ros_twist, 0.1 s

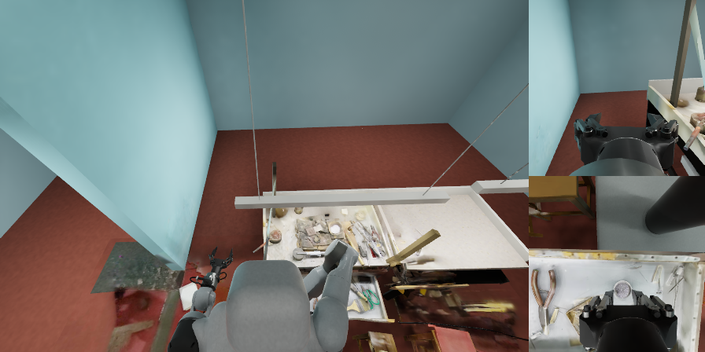R 188 -180 -188, 9 0 -100, -1 100 0, 35. L 419 216 165, 95 -15 -26, -16 -99 1, 89. Camera -40 -42 1300, 66 1 -75, -1 -100 -3

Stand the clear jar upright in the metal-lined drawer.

right_twist: {linear: {x: -0.001, y: -0.001, z: -0.014}, angular: {x: 0.00, y: 0.00, z: 0.00}}
right_gripper: {position: 0.000}
left_twist: {linear: {x: 0.000, y: 0.000, z: 0.000}, angular: {x: 0.00, y: 0.00, z: 0.00}}
left_gripper: {position: 0.089}
